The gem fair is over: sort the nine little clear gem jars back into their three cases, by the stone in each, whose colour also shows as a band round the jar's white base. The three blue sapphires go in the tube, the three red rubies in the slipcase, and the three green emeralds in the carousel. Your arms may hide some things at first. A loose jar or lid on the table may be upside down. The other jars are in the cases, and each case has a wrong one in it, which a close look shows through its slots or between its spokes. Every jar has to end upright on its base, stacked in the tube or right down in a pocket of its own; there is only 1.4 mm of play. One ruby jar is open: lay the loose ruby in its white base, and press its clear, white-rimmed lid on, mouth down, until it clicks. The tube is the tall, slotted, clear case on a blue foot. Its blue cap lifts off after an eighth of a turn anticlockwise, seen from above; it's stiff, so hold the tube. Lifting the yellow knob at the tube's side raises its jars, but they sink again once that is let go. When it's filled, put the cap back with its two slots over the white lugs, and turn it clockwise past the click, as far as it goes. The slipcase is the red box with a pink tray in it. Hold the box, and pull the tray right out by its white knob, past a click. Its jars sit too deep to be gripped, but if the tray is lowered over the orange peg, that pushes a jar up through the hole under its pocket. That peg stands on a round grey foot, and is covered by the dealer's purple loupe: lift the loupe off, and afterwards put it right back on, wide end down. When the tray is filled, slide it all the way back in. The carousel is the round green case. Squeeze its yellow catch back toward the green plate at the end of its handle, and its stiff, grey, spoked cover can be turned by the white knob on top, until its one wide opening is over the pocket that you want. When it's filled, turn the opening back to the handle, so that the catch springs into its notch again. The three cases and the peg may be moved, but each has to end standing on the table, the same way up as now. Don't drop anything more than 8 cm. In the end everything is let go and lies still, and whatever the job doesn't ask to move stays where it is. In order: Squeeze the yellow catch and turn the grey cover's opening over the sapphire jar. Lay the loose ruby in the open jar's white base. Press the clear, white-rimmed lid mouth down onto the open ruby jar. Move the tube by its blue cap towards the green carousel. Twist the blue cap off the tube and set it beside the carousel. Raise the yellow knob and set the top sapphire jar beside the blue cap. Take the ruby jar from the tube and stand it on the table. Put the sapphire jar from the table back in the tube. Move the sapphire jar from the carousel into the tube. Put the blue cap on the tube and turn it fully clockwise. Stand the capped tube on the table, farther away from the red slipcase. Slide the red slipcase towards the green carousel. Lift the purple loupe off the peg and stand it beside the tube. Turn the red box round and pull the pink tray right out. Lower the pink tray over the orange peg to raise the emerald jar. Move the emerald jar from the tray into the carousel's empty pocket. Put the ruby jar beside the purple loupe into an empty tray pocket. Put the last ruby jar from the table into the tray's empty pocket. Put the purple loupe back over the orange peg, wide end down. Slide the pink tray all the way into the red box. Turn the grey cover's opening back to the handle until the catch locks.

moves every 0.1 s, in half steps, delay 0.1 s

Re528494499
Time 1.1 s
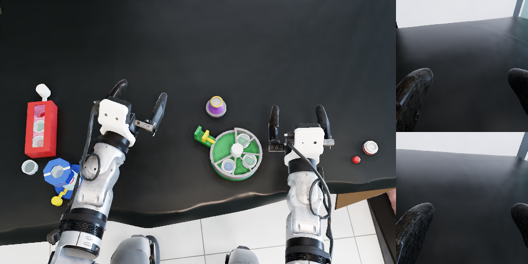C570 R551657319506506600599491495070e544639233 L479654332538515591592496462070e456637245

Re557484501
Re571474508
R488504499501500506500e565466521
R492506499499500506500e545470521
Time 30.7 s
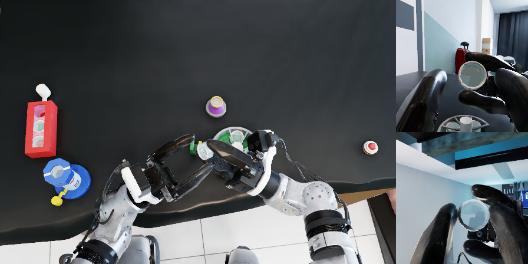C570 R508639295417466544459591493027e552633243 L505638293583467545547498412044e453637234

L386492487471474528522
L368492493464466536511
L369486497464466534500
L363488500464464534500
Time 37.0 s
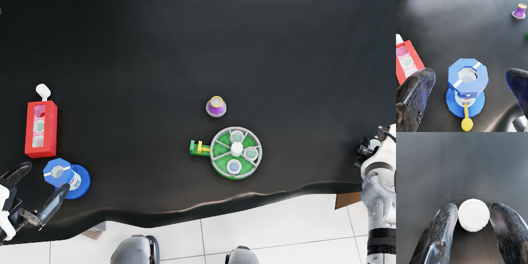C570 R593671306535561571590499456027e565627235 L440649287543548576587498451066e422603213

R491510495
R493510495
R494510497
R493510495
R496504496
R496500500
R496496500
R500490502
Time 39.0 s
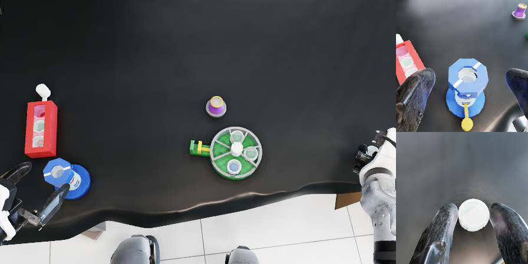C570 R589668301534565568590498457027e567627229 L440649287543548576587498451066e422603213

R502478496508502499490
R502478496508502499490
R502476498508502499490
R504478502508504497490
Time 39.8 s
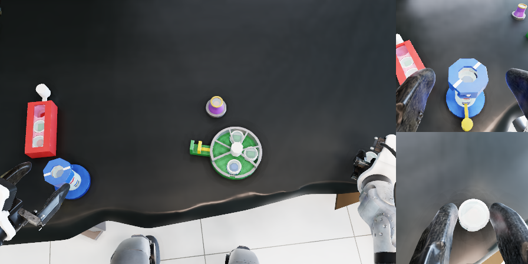C570 R588667298534565568590498457027e567627226 L440649287543548576587498451066e422603213

R509482509508502499490
R505484509506502499490
R503490506
R502494504
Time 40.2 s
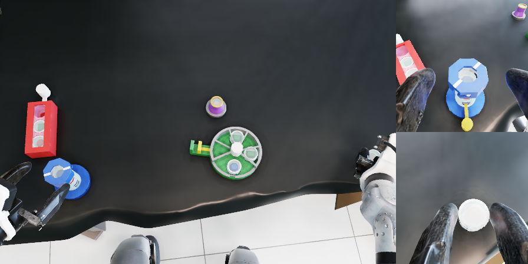C570 R589665299535564569590499456027e567627226 L440649287543548576587498451066e422603213

hold
hold
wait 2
L508516517500496500500
L516530534500492500500
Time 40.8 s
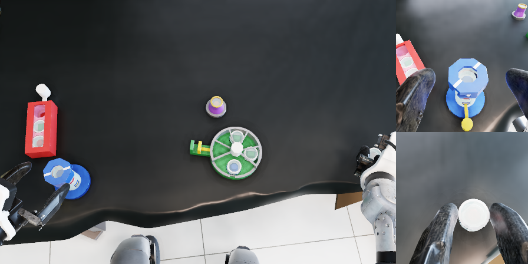C570 R589665300535563569590499456027e567627227 L440649288543547577588498452066e422605213

L515538526498494498500
L507542505494496501500
L502538498
L504532502
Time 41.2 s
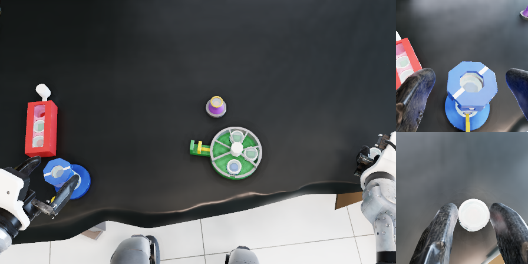C570 R589665300535563569590499456027e567627227 L442655292540548578589498455066e423609216

L504520502
L504508502
L506502499502502498460
L506500501502502498460
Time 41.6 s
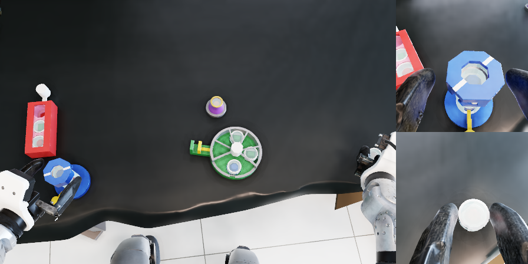C570 R589665300535563569590499456027e567627227 L442658292539549578590498456051e423612216

L506498501502502498460
L504498504502502500460
L504498502500502500460
L502498502500500500460
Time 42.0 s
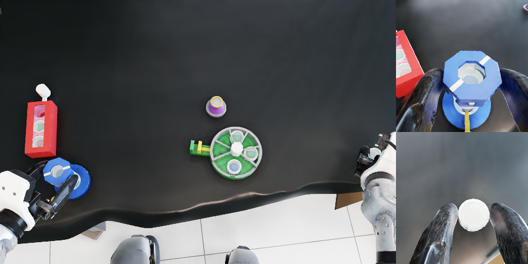C570 R589665300535563569590499456027e567627227 L442658292540548578589497455047e423611216

R497504506 L502482502
R494510515 L502466502
R490516519 L545468507502514498490
R492518517 L591474518506526497490
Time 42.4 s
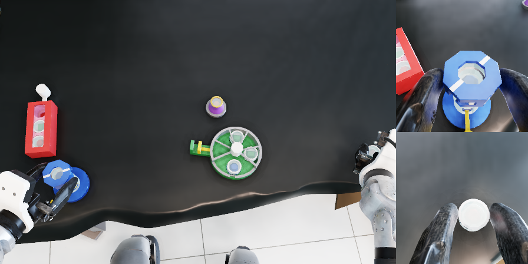C570 R588666302535563569589500455027e567627229 L444656291541551575588497453047e422610217

R495520511 L621484518506534497490
R496520504 L628496509502538500490
R498522500 L625500505500536500490
R498520500 L627500505502536498490
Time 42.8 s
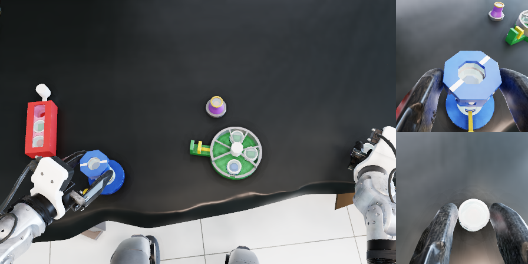C570 R588669303535564569589500455027e566628231 L462654294555549567578497438047e423613223

R498512502 L627500505502538498490
R496506502 L627502503500538500490
R496502502 L605502500498532500490
R496502502 L584500496498526500490
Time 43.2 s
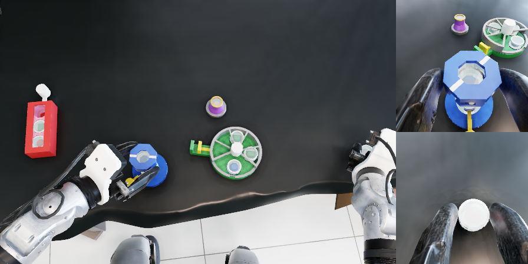C570 R588670303535564569589499455027e565628231 L484655296569548554563498423047e426620233

R496502500 L548504496500514500490
R496500502 L522508499502506498490
R496500502 L508508501
L508504503505502495490
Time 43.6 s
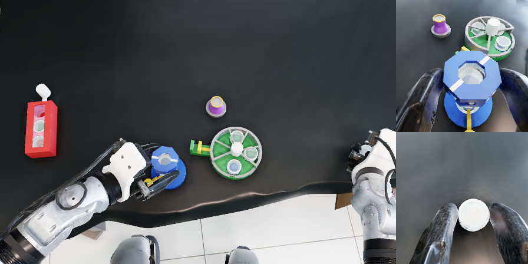C570 R588671303535564569589499455027e565628231 L491658295572551548557496418047e429623238

L510498503505502495490
L508496501
L506496499
L506496499
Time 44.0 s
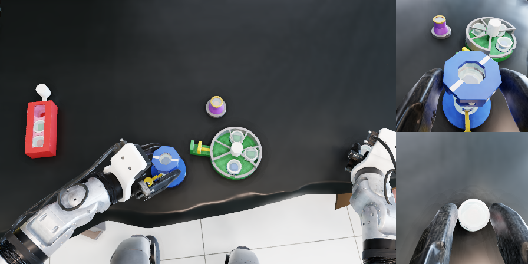C570 R588671303535564569589499455027e565629231 L491658296572549549557497418047e430624238

L506496499
L506496499
L506496499
L504496500
L504496500
L504496502
L502496502
L502496502
hold
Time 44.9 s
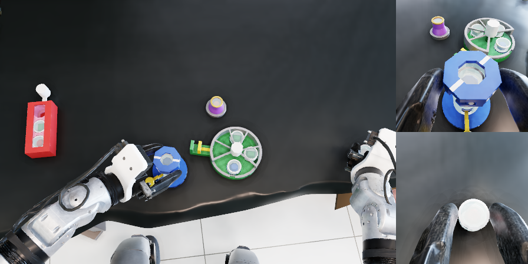C570 R588671303535563569590499455027e565629231 L492658296573548548557497418047e430624238

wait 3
R500500500502500500518 L500498500500500500520
R500500500502500500518 L500498500500500500520
R500500498502500500514 L498498502500500500516
R502504496 L494508499
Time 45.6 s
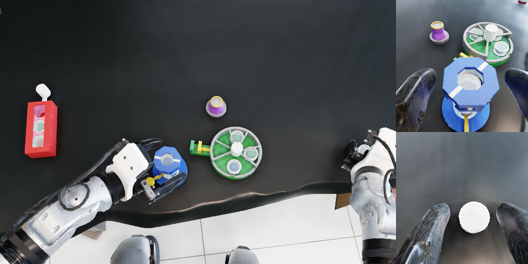C570 R587670304535562570590499456043e565629231 L493656296574547549556498417065e430624238

R502502496 L494508499
L496508498
L496506498
R499476494 L478504486
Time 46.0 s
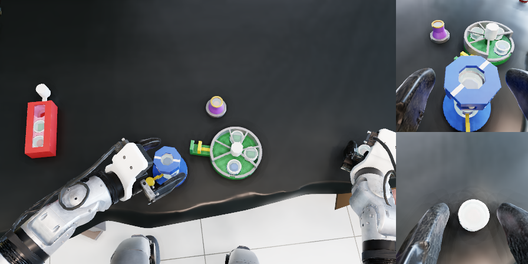C570 R587671303535563570590499456043e565628230 L492657296573548548556498417065e429623237

R497452490 L461502472
R444444501502486502522 L454496465
R395448512506470503522 L458488467504502496500
R363452516510460503511 L456526467505500495467
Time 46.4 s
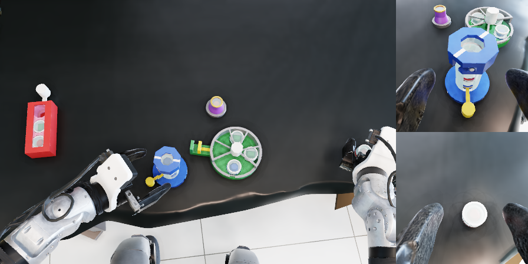C570 R581662303531561573593499462064e566628228 L484659290572550548557497418065e427621232

R357454515510458503500 L452564465507500493467
R355456515510456503500 L465558478506500497481
R357456513508456503500 L484532484
R354458509508456503500 L499508490
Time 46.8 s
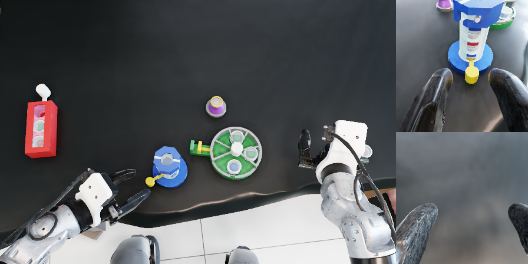C570 R560655305513556582599501484065e565629227 L478666287573546550558497419033e427622228

R354464505508456503500 L501504492
R356476489508456501500 L501504492
R358486474508454501500 L501504492
R358492460510454499500 L501504494
